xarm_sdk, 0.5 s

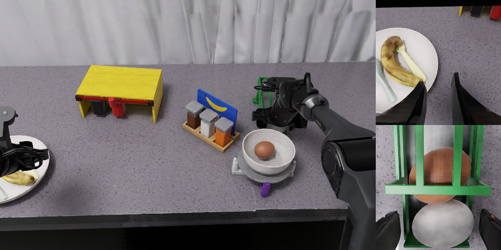R 468 -249 40, 43 -1 -90, -3 -100 0, 76. L 231 338 185, 74 11 -66, 14 -99 0, 30. Camera -251 0 726, 72 0 -69, 0 -100 0
right.set_servo_cartesian([468.1, -249.3, 40.1, -179.9, -25.8, -2.0])
right.set_gripper_position(650)
left.set_servo_cartesian([231.3, 338.4, 185.1, -179.7, -48.5, 7.8])
left.set_gripper_position(257)

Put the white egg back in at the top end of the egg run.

right.set_servo_cartesian([467.1, -249.3, 37.7, -179.9, -25.8, -2.0])
right.set_gripper_position(554)
left.set_servo_cartesian([231.3, 338.6, 185.0, -179.7, -48.5, 7.8])
left.set_gripper_position(259)
